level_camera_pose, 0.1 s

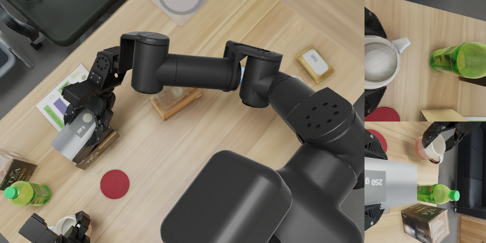R -275 922 181, -45 65 -61, -80 1 60, 68. L -305 1000 -61, -33 91 25, 61 0 79, 79. Camera 1109, 0 97 23, 100 0 0
R431731295455565439420501560068 L424750235467591525561500579079

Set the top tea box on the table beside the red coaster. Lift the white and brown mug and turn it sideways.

R431730296455565439420500560062 L424750235467591526561500579038
